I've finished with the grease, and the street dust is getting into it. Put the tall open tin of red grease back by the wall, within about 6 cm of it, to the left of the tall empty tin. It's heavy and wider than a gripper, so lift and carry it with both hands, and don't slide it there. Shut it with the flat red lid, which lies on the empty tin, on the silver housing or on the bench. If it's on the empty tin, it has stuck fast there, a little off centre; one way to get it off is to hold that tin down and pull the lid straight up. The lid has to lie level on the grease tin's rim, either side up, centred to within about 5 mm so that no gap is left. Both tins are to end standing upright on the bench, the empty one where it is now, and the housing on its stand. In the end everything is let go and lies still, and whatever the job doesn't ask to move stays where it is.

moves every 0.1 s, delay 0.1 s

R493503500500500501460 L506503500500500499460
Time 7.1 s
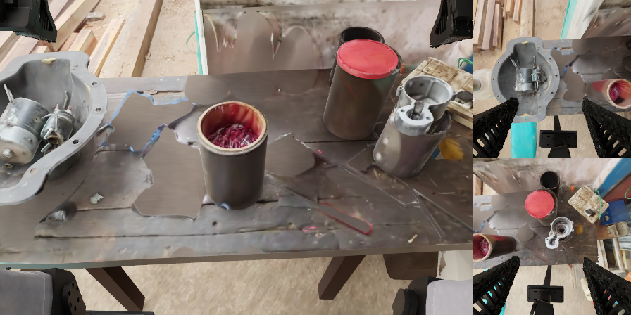C552 R569561338501587549600502496094 L434560344502586550600500495094

R487506501501500502460 L511506499501500498460
R475512501502500503465 L521512499501499496465
R465512501504501504484 L530514498503499495485
R468507501506503504492 L528508499505498495492
R470505503507505504500 L527507500506496494500
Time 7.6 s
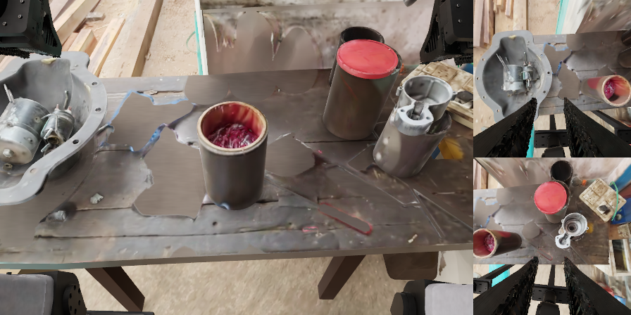C552 R560567338495589546600506500040 L441566343508588547600495492041

R471507505508506505500 L527508503507495494500
R469509506507506505500 L528510503506496494500
R468508506507506505500 L529510503506495493500
R467507508508507506500 L529509504507494493500
R469507508508507506500 L528508504507495493500
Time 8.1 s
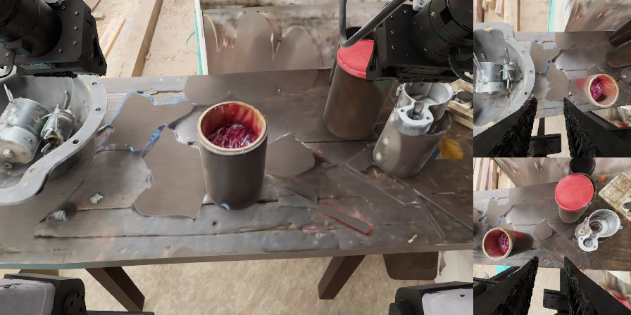C552 R545573338489587548599511501040 L454573342514586549599489492041

R469508508508508506500 L529508504507494493500
R468507509509508506500 L529508506507494492500
R469506509509507506500 L529508505507494493500
R469506509509507507500 L529509506507494492500
R468506510509507507500 L530509506508494492500
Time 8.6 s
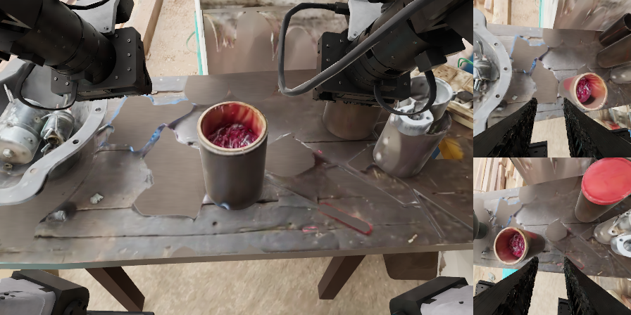C552 R530581338485585550599517501040 L467580342520584550598482492041

R469506510509507507500 L528508506507494492500
R473507510508507506494 L525507506507494494494
R479508511507507504494 L520505507507494495494
R483509511505507503500 L517506507506495496500
R486509510504506502500 L513506507505495497500
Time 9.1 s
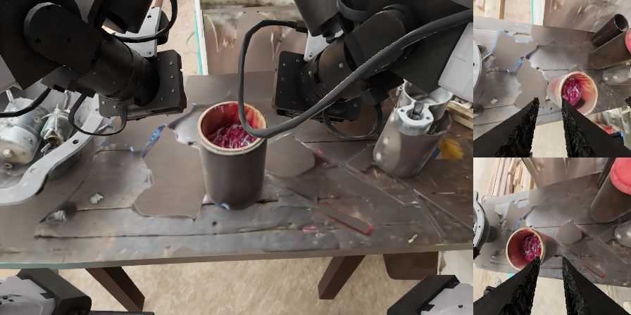C552 R517586338480581555597523501035 L479586341524581553597476493035

R489507509504505502500 L511505507505496497500
R492505507504505501500 L509504506504496498500
R494504506504504501500 L507505506503497499500
R494504506503504500500 L507504505503497499500
R495506506503503500500 L506506505502497500500
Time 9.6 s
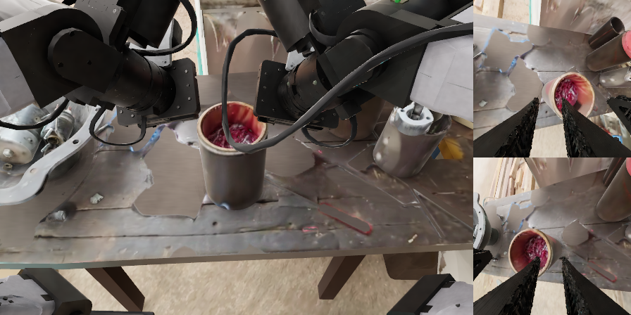C552 R513589339480580556597525499035 L483589342525579555596474494035

R495507505502503500500 L506506504502498500500
R495507505502503500500 L506506504502498500500
R497504505502503500500 L504504504502498500500
R498502505503503500500 L502502504502498500500
R500500504503503499500 L501501504502498500500
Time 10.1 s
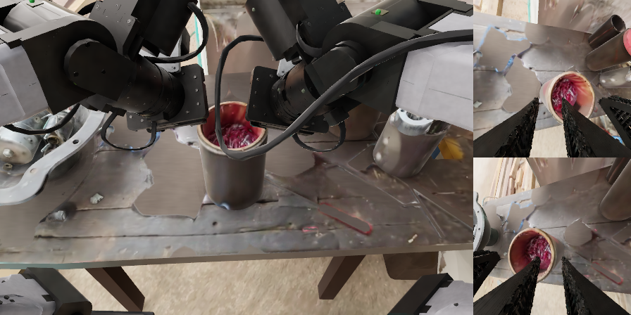C552 R511591339480580556597525499035 L485591342525579555596474494035

R501500504502503499500 L500501503502498500500
R501500503502503499500 L500501503502498500500
R501500504502503499500 L500501503
R501500503 L500500502
R501500502
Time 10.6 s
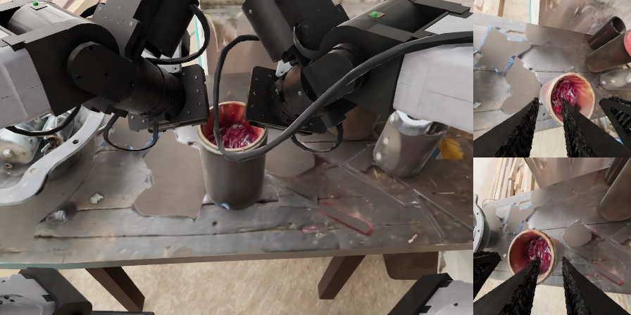C552 R511592340481580558597525497035 L485591342525579556596474495035

hold
hold
hold
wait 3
R499504501 L501504501
R499507501 L501507501
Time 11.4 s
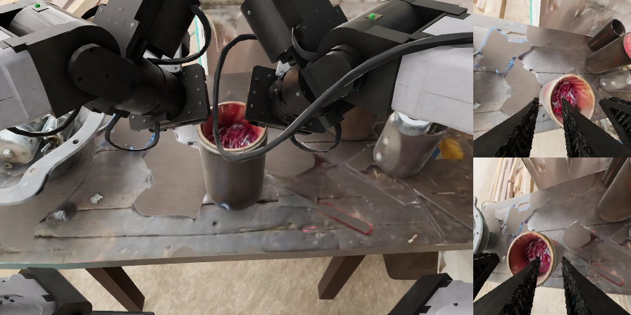C552 R511592341482579559597524496035 L485591343524578557596474495035

R498514503 L502514503
R498516504 L503516504
R498513505 L504514505
R497509506 L504511505
R497506506 L504508506
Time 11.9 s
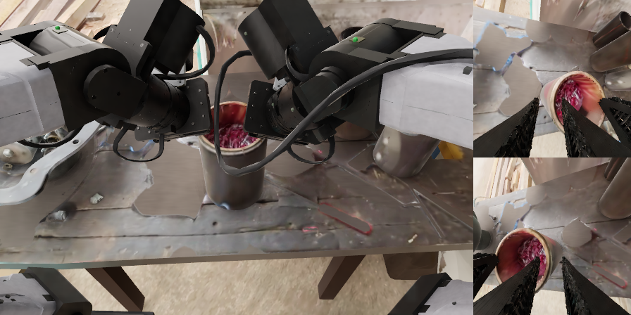C552 R511598341484580558597523496035 L485597343523579556597475496035

R497507506 L503508505
R498508505 L503507505
R498506504 L503506505
R498505504 L503506504
R498505504 L502508504
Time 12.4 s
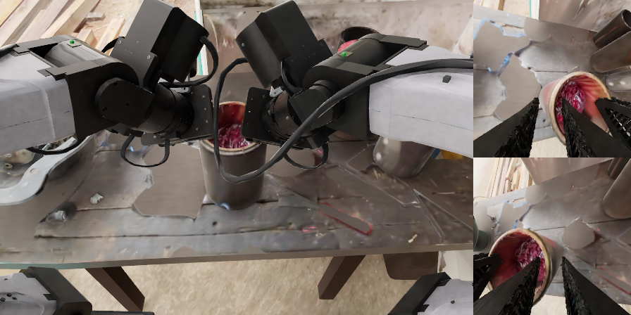C552 R510601342483580558597524496035 L486600344524579557596474496035

R499505504 L501506503
R499503503500499501465 L501504503500500500465
R499501502500499501465 L501501503501500500465
R503501500499499499482 L496502502500500502483
R502500499499497498482 L498502501500502503483
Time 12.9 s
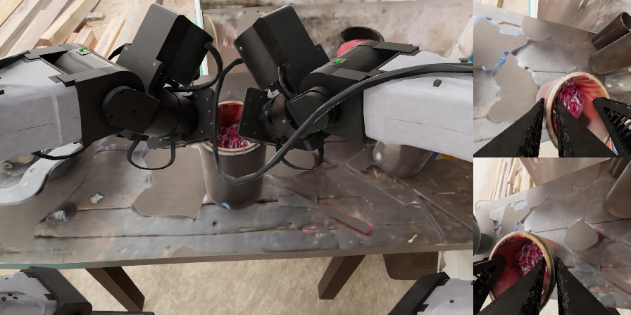C552 R509602343482578560596526494018 L487601344525578558596471497018

R501500498499496498483 L498502501500503503483
R501500498499496498490 L498502501500503503490
R501500498499496498490 L498502501500503503490
R501500498499496498490 L498502501500503503490
R501500498499496498490 L498502501500503503490
R501500498499496498490 L498502501500503503490
R501500498499496498490 L498502501500503503490
R501500498499496498490 L498502501500503503490
R501500498499496498490 L498502501500503503490
R501493502502496498490 L498495504503503503490
R501487505504496497490 L498489508505503503490
R502470512508496497490 L499472515510503503490
R502453519512496497490 L499455522514503503490
R503437526513496497490 L500439529515503502490
R503421532515496498490 L501423535516502501490
R502427528514496500485 L501429532515501499486
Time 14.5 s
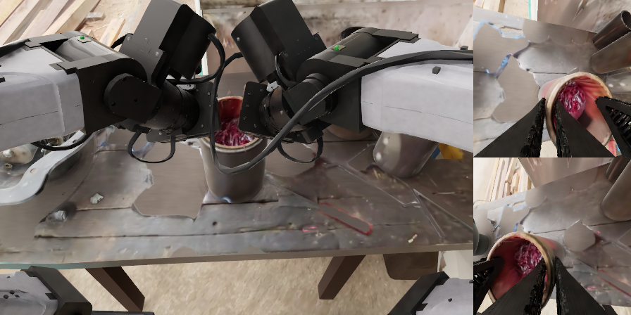C552 R510599345485579560597523494015 L488598346523578558597475495016

R503436534514496501485 L502437538515501498486
R504447540511496501485 L504449543512500497486
R504454538509496502490 L503456541510500497490
R504455543510495503490 L504457546511500496490
R504454546512496504490 L505455549513501495490
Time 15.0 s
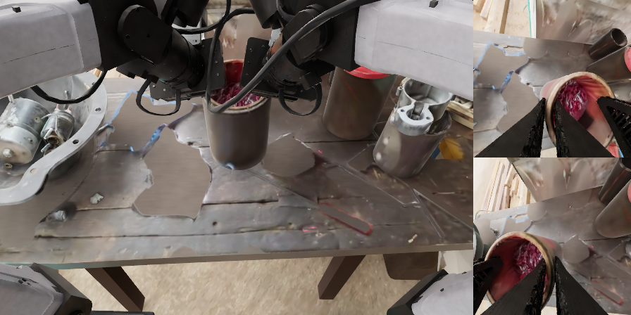C552 R511590356487578561598520494015 L489590357521578559597478494015

R505454550513496504490 L505455553513501495490
R505453555514496504490 L506455558514501495490
R505451558515496505490 L506452560515500495490
R505449558516495505490 L506450560516500494490
R504447559516495505490 L505449561517500494490
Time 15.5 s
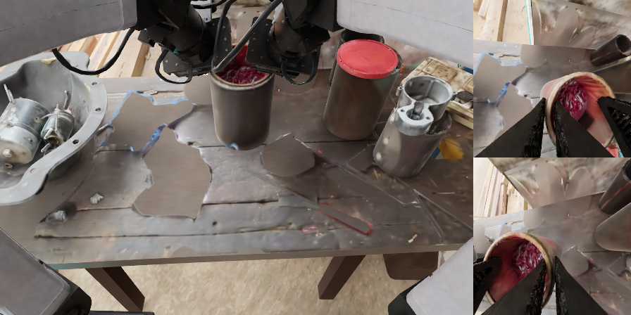C552 R514592370488580559598519493014 L492591371521580557598479495015

R504446560517495505490 L505448562516500493490
R502447547516495506490 L503449550516500493490
R503447543516496506490 L504449546516501493490
R503449545515496506490 L504451547515501493490
R505450556515496506490 L505452558515501493490
